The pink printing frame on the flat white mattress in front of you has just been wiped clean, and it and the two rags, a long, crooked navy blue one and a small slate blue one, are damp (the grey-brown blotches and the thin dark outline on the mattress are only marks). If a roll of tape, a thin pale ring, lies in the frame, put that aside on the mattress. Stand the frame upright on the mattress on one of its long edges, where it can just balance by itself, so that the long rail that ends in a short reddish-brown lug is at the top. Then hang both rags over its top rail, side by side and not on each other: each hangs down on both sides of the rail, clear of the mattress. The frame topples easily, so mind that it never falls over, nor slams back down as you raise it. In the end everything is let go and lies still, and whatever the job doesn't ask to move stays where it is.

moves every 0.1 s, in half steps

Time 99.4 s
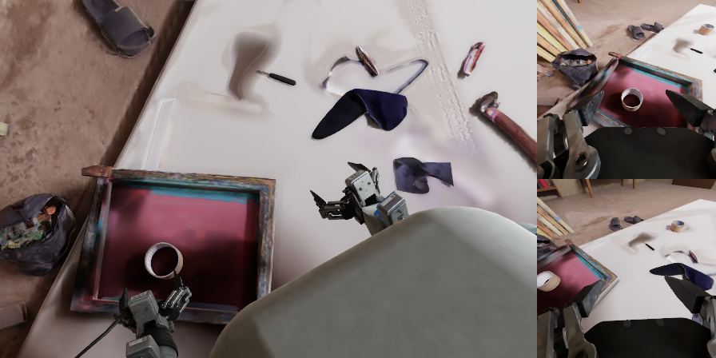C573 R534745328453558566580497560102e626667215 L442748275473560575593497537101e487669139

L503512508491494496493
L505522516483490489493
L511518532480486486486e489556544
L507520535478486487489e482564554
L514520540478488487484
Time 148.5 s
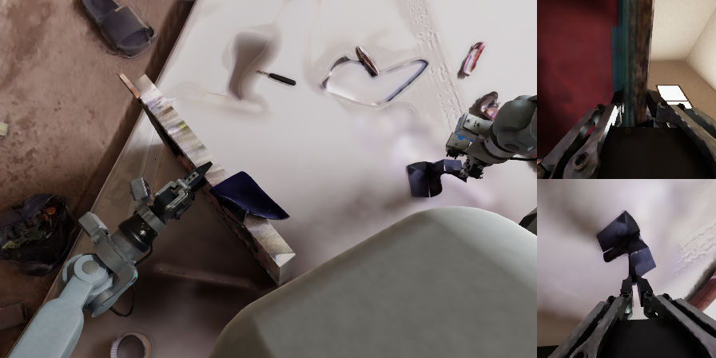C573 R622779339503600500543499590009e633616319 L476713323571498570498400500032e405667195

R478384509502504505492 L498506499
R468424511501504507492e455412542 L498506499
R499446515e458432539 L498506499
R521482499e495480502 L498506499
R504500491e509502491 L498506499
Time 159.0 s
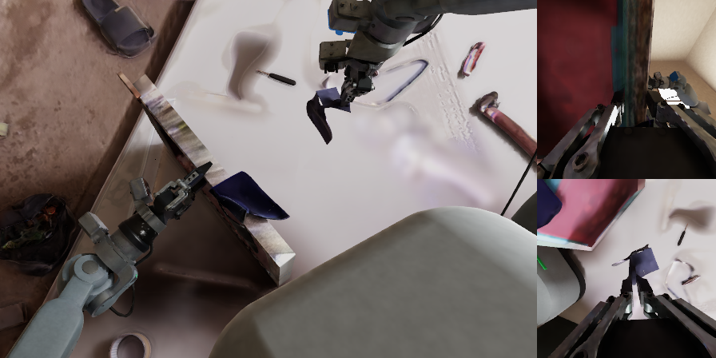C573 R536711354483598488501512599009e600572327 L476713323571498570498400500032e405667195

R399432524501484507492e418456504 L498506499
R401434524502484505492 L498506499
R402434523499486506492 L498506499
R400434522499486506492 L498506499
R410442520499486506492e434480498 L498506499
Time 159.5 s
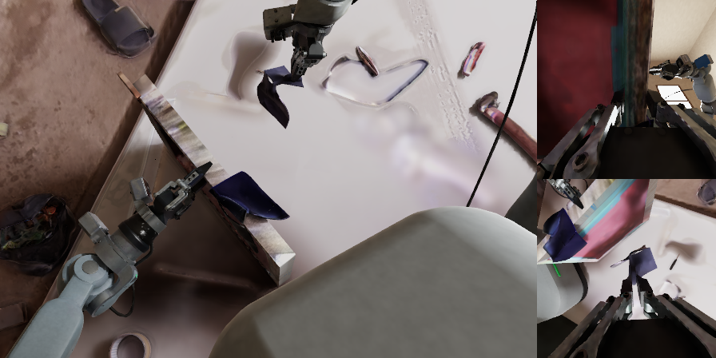C573 R512694357480597484487513598009e583565327 L476713323571498570498400500032e405667195

R417450515499488506492e436482497 L498506499
R427460508499488506492 L498506499
R429464503499488506492 L498506499
R450476502500492504492 L498506499
R447478498501494503492 L498506499
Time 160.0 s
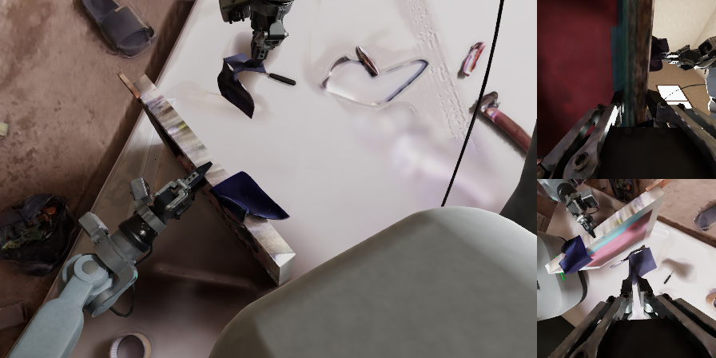C573 R496685359477596481477513596009e572562327 L476713323571498570498400500032e405667195

R439476492498494504492 L498506499
R447480494 L498506499
R448484492e461494494 L498506499
R439486483e451492491 L498506499
R452488485 L498506499
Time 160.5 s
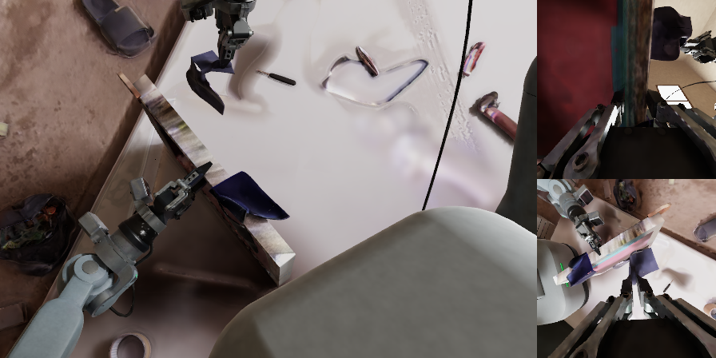C573 R482681355476595480475514596009e562562326 L476713323571498570498400500032e405667195

R453492483 L498506499
R442496473 L498506499
R451496473 L498506499
R453500472 L498506499
R444502468 L498506499
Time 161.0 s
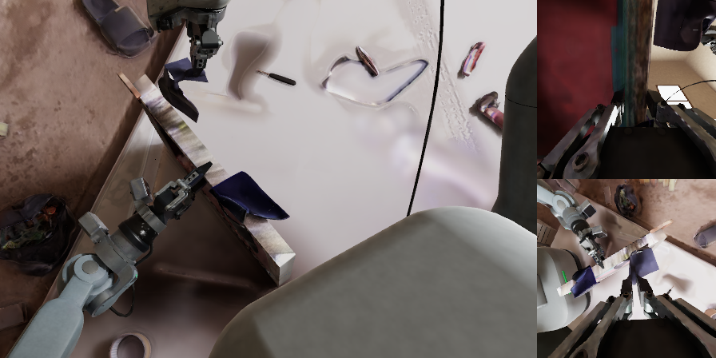C573 R471680349476595480475514596009e555562325 L476713323571498570498400500032e405667195

R452502467 L498506499
R454506471 L498506499
R447510467 L498506499
R456510467 L498506499
R471530481 L498506499
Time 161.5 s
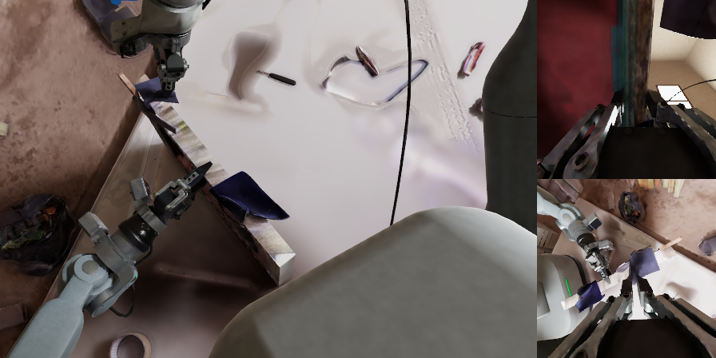C573 R460682342476595480475513596009e547563325 L476713323571498570498400500032e405667195

R478552491 L498506499
R489570490 L498506499
R503572499 L498506499
R516568512e507544535 L498506499
R526562520e516544535 L498506499
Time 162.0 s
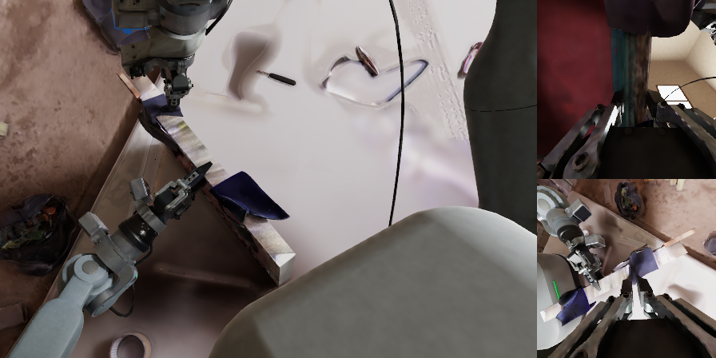C573 R460698343476595481474513596009e545571330 L476713323571498570498400500032e405667195

R528548520 L498506499
R524538519 L498506499
R520526519 L498506499
R517522515 L498506499
R514518516 L498506499
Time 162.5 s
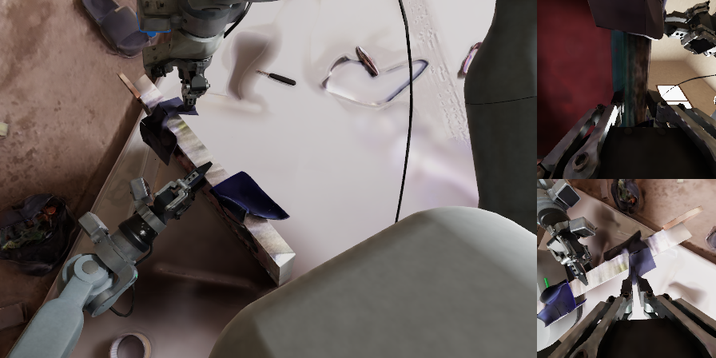C573 R465705347476595480474514596009e548577334 L476713323571498570498400500032e405667195

R517518515e517518515 L498506499
R514514512e515518514 L498506499
R504508504 L498506499
R501506503 L498506499
R504506506 L498506499
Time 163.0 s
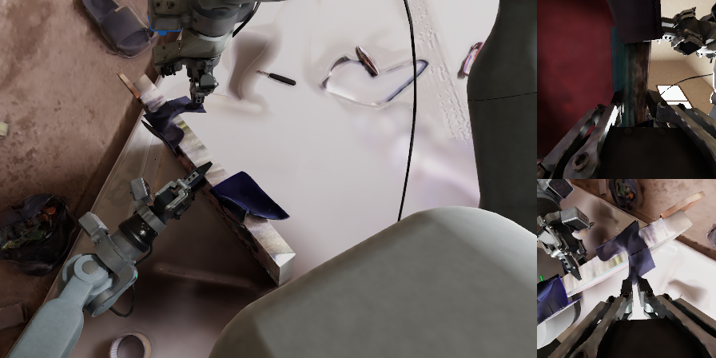C573 R468708349476595480475514596009e550579336 L476713323571498570498400500032e405667195

R507508508 L498506499
R511510510 L498506499
R509510509 L498506499
R504506504 L498506499
L498506499
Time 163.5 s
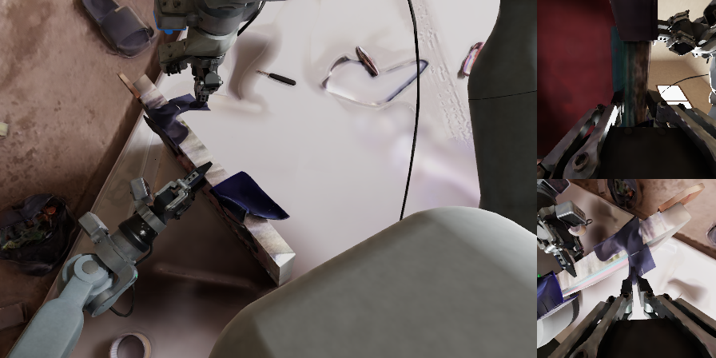C573 R470709351476595480475514596009e551580336 L476713323571498570498400500032e405667195

L498506499
L498506499
L498506499
L498506499
L498506499
L498506499
L498506499
L498506499
L498506499
L498506499
L498506499
R500500500500500500522 L498506499
R500500500500500500522 L498506499
R500500500500500500519 L498506499
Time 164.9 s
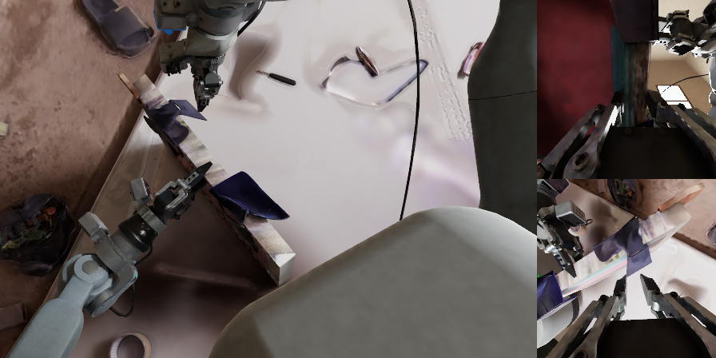C573 R470709351476595480475514596027e551580336 L476713323571498570498400500032e405667195

R500500500500500500506 L498506499
L498506499
L498506499
L498506499
L498506499
R500472500 L498506499
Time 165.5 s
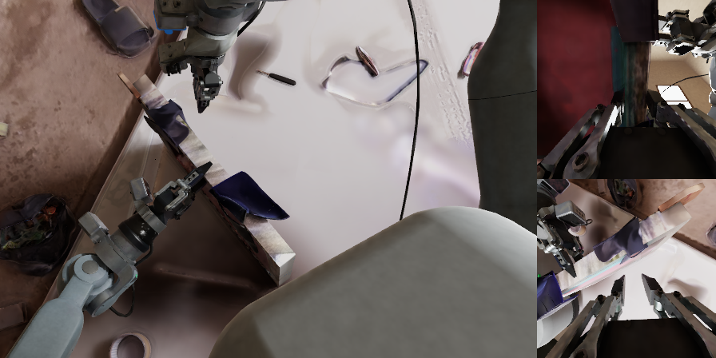C573 R470709351476595480475514596030e551579336 L476713323571498570498400500032e405667195

R500446500 L498506499
R513430513 L498506499
R528432520 L498506499
R544448528 L498506499
R547462530 L498506499
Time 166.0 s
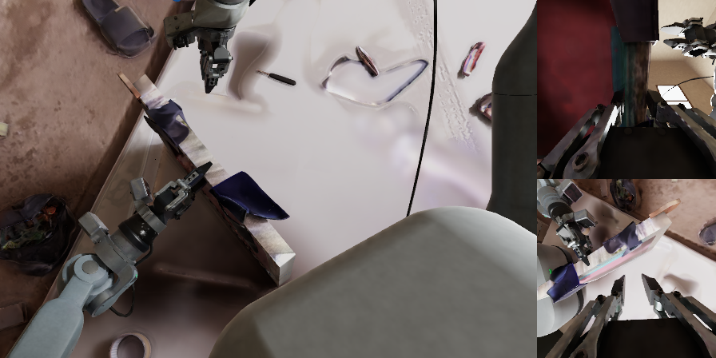C573 R476695355476595480475514596030e558572333 L476713323571498570498400500032e405667195

R531482518 L498506499
R527484518 L498506499
R529482514 L498506499
R531480522 L498506499
R518488513 L498506499
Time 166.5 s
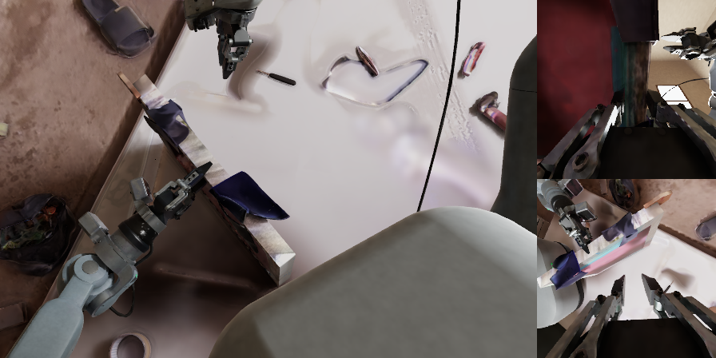C573 R483691359476595480475514596030e563570332 L476713323571498570498400500032e405667195

R515492510 L498506499
R515490510e502488492 L498506499
R515488510e503486490 L498506499
R513490509 L498506499
R512492508 L498506499
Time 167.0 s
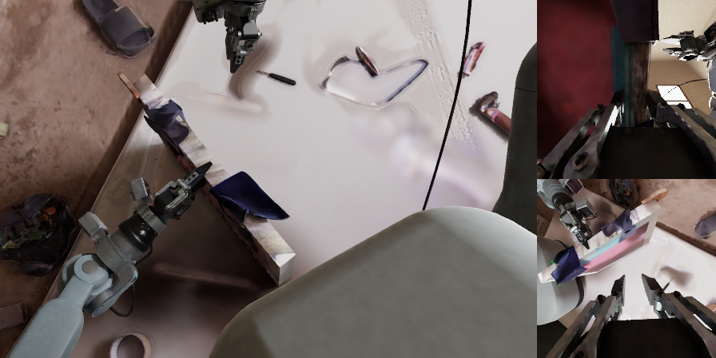C573 R486690361476595480475514596030e564568331 L476713323571498570498400500032e405667195

R513492511 L498506499
R511490510 L498506499
R507492508 L498506499
R504494504 L498506499
R501496503 L498506499
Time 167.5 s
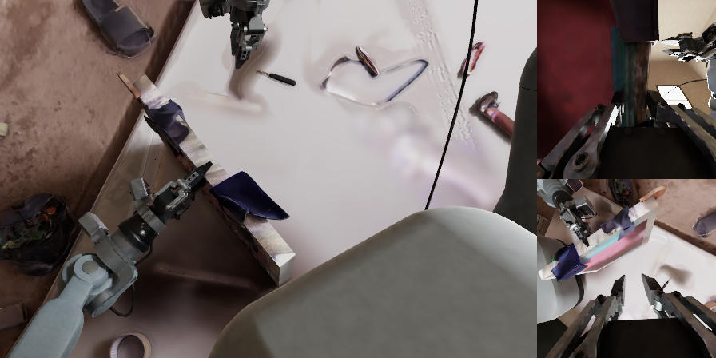C573 R488689362476595480475514596030e565568331 L476713323571498570498400500032e405667195

L498506499
L498506499
L498506499
L498506499
L498506499
L498506499
L498506499
L498506499
L498506499
L498506499
L498506499
L498506499499500502525
L498506499499500502525
L498506499499500502522
L500492504501500498506
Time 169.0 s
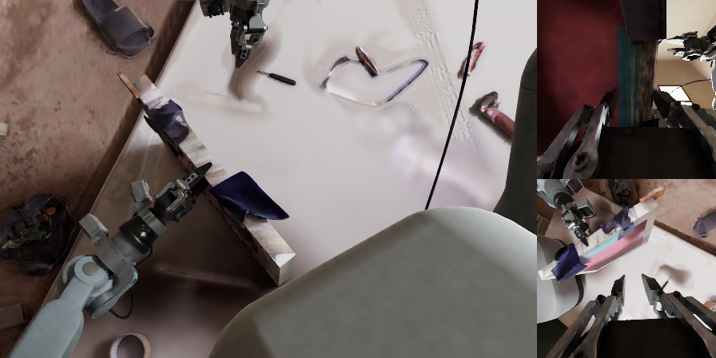C573 R488688363476595480475514596030e566567331 L476715322571500570499400501055e405666195

L500490504
L502494501
L503496499
L488496488
L473496473
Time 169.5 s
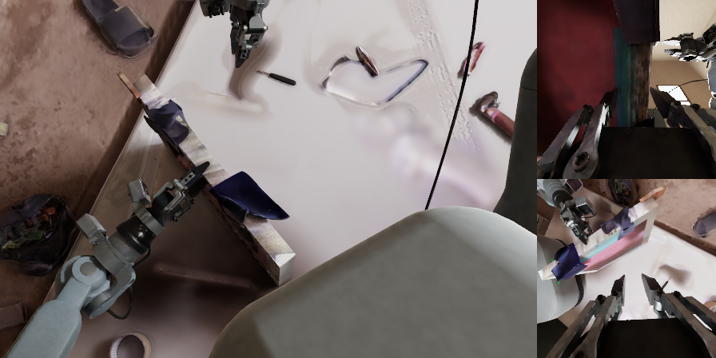C573 R488688363476595480475514596030e566567331 L474713321571499570498400500055e404665194

L462500463
L463502462
L463494462
L463490462
L461468461
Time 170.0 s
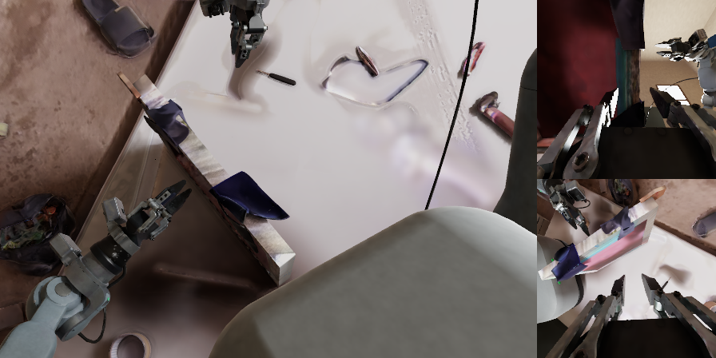C573 R488688363476595480475514596030e566567331 L464711312571500570499400501055e401657187

L462450459
L463440462e479432470
L470440465e485434472
L486464479
L499486493
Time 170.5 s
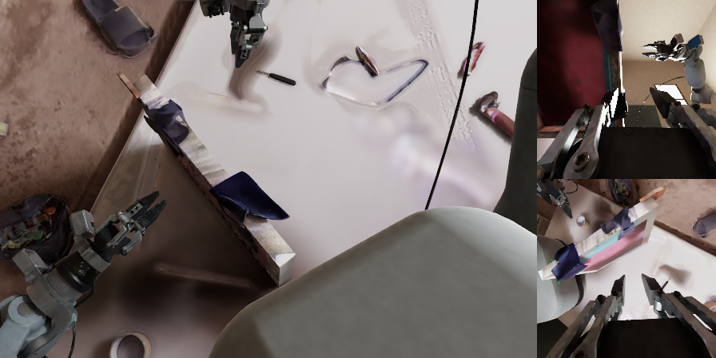C573 R488688363476595480475514596030e566567331 L457700304571500570499400501055e398644181

L504498500
hold
hold
hold
hold
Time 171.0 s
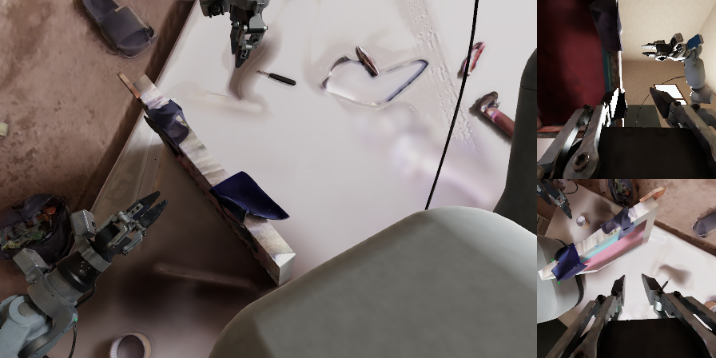C573 R488688363476595480475514596030e566567331 L457700304571500570499400501055e398644181

hold
hold
hold
hold
hold
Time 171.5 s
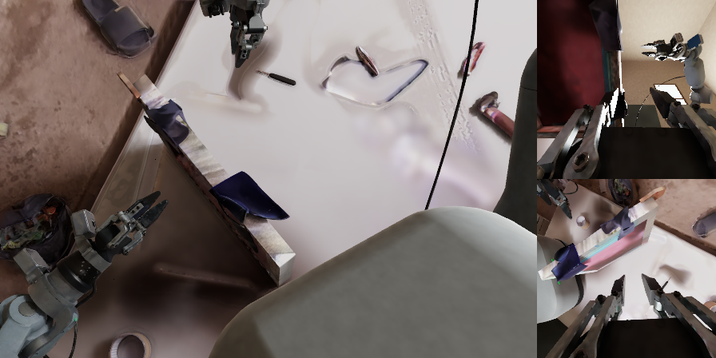C573 R488688363476595480475514596030e566567331 L457700304571500570498400501055e398644181

hold
hold
hold
hold
hold
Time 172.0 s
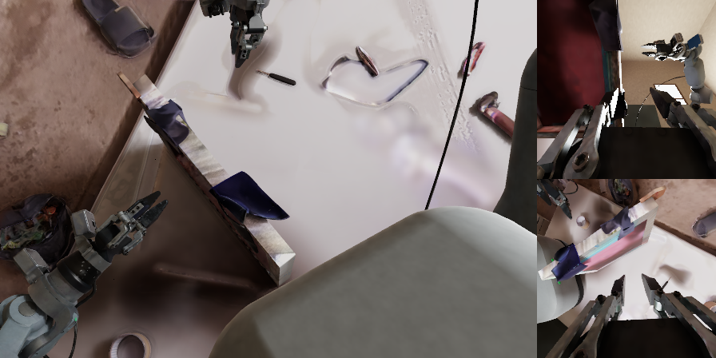C573 R488688363476595480475514596030e566567331 L457700304571499570498400501055e398644181

done
